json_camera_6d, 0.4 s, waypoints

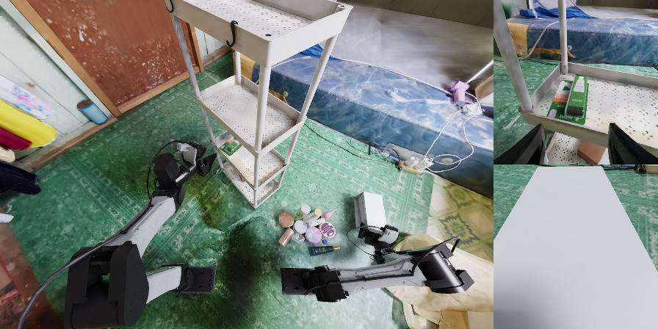R 645 322 807, 26 -53 80, 96 22 -16, 98. L -154 -46 638, 54 -59 60, 84 43 -33, 53. Camera 927, -1 -53 -85
{"right": {"position": [0.645, 0.322, 0.807], "rotation": [0.094, -0.815, -0.571, 0.962, 0.223, -0.160], "gripper": 0.098}, "left": {"position": [-0.154, -0.046, 0.638], "rotation": [0.058, -0.681, -0.730, 0.839, 0.429, -0.333], "gripper": 0.053}}

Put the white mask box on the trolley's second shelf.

{"right": {"position": [0.643, 0.320, 0.807], "rotation": [0.087, -0.811, -0.579, 0.964, 0.215, -0.156], "gripper": 0.039}, "left": {"position": [-0.153, -0.046, 0.638], "rotation": [0.059, -0.679, -0.731, 0.839, 0.431, -0.332], "gripper": 0.053}}
